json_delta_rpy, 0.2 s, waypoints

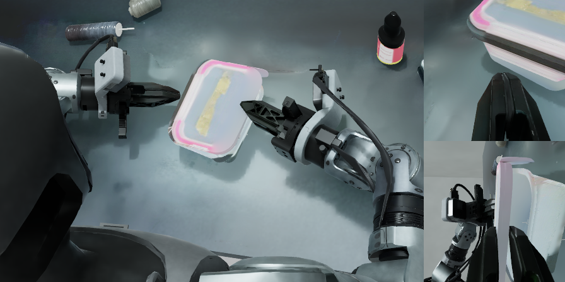R 271 -50 70, 46 87 -16, -6 -15 -99, 10. L 304 73 40, 19 -90 -40, -98 -21 1, 0. Camera -17 -195 715, 34 27 -90, 14 -96 -23

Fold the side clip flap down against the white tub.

{"right": {"position": {"x": 0.0, "y": -0.2, "z": 0.0}, "grip": 0.27}, "left": {"position": {"x": -1.3, "y": 6.8, "z": 4.3}, "rotation": {"roll": 0.0, "pitch": 0.1, "yaw": 0.5}, "grip": 0.37}}
